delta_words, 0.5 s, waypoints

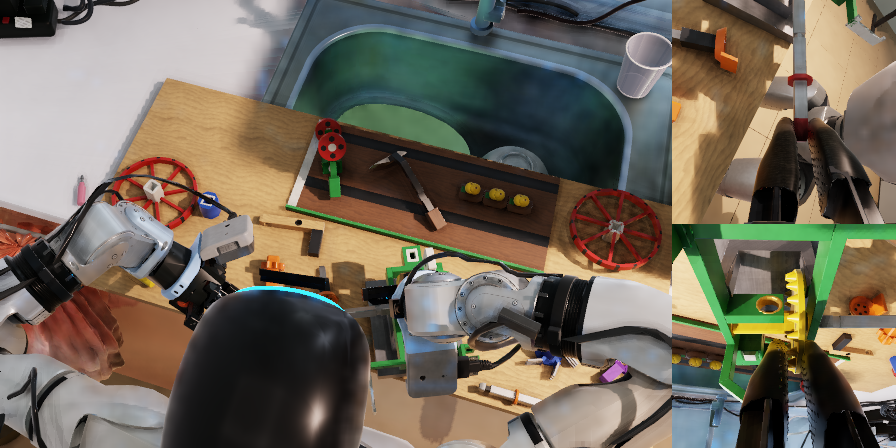R 79 742 306, -6 91 41, -99 -1 -12, 9. L -88 769 292, 74 58 -33, 10 -58 -81, 9. Camera 860, 0 88 47, 100 0 0

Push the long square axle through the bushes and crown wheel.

R up 1 cw 1 close 9 L right 8 up 1 tipaway 0 close 9
